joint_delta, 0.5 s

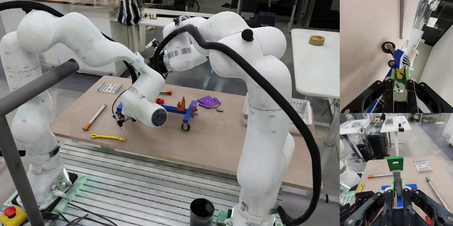R joints 70 9 -25 -116 95 140 -113, 418 177 220, 2 91 -42, 100 -1 1, 14. L joints -63 2 -2 -144 62 95 105, 347 199 87, 65 68 -35, 0 46 89, 19. Camera -731 -326 829, 80 24 -55, 29 -96 0

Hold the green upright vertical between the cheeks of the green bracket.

R500501500501500501500486 L510510510512515510508482
